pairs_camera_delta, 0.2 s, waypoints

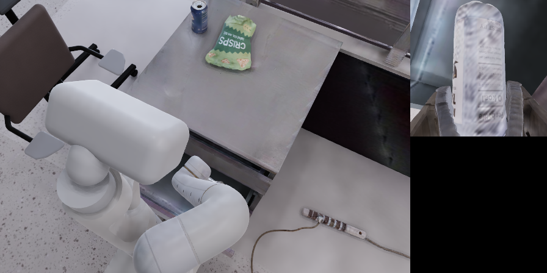R -18 192 1251, 8 24 97, 4 -97 24, 63. Camera 970, 0 -42 -91

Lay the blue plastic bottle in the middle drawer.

position x=-15 y=+10 z=+33 rotation rx=-0.4 ry=-3.3 rz=+4.2 grip=-11
